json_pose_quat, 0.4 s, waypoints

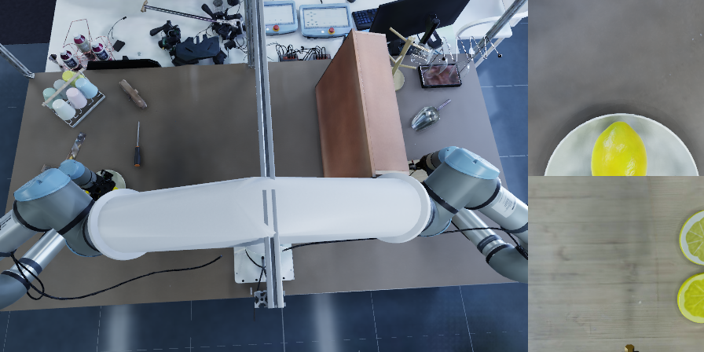R 325 -733 83, 18 2 -98, -6 100 1, 7. L 294 688 103, 0 0 -100, -86 51 0, 87. Camera -170 -5 1633, 31 -1 -95, -6 -100 0
{"right": {"position": [0.325, -0.733, 0.083], "rotation": [0.093, -0.032, 0.995, 0.007], "gripper": 0.007}, "left": {"position": [0.294, 0.688, 0.103], "rotation": [0.001, -0.494, 0.869, -0.001], "gripper": 0.087}}

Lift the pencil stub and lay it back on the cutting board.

{"right": {"position": [0.378, -0.785, 0.159], "rotation": [0.129, 0.250, 0.959, 0.040], "gripper": 0.000}, "left": {"position": [0.294, 0.689, 0.103], "rotation": [0.000, -0.497, 0.868, 0.002], "gripper": 0.086}}
